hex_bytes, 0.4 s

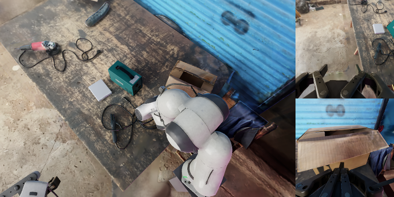R 195 1077 566, 71 42 57, 63 -2 -77, 1. L -416 821 14, -29 88 38, 80 0 60, 85. Camera 1222, 0 90 44, 100 0 0

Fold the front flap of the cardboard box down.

8037FD7FF80C80E7F1FC780080080080080080008F
